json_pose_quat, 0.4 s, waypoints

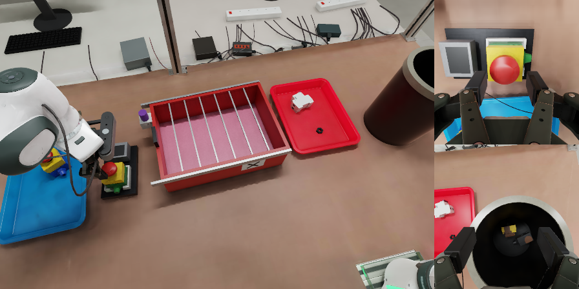R 543 -770 359, 50 -6 -86, -11 -99 0, 82. L 495 266 144, 1 1 -100, -100 7 -1, 53. Camera 143 -7 790, 47 -10 -88, -22 -98 -1
{"right": {"position": [0.543, -0.770, 0.359], "rotation": [0.015, 0.964, -0.055, 0.260], "gripper": 0.082}, "left": {"position": [0.495, 0.266, 0.144], "rotation": [0.006, -0.683, 0.730, 0.000], "gripper": 0.053}}

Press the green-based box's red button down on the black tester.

{"right": {"position": [0.543, -0.770, 0.358], "rotation": [0.014, 0.965, -0.051, 0.257], "gripper": 0.083}, "left": {"position": [0.497, 0.265, 0.146], "rotation": [-0.001, -0.680, 0.733, -0.001], "gripper": 0.000}}
